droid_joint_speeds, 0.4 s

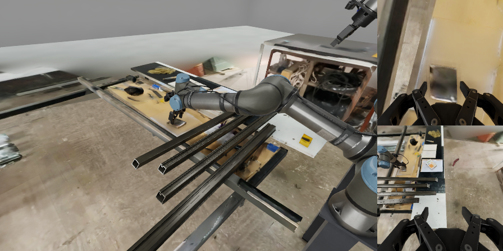R joints -73 -54 -110 -79 84 15, 368 -308 500, 48 2 -88, 1 -100 -1, 88. L joints -81 -161 -35 -64 92 -5, 935 274 28, 20 5 -98, 24 -97 0, 88. Camera 125 914 711, 60 -56 -57, -68 -73 0

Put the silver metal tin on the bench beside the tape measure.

[0.00, 0.00, 0.00, 0.00, 0.00, 0.00, 0.00, 0.00, -0.01, 0.00, 0.02, 0.00, 0.00, 0.01]
